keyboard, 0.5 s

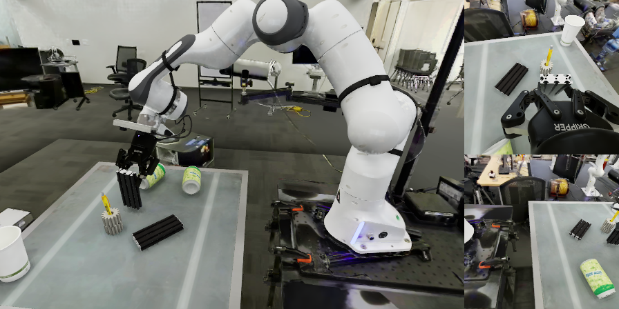R -320 461 677, -26 72 -65, -94 -3 35, 61. Camera 573, 1 47 88, 100 -1 0

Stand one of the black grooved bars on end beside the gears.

> x41
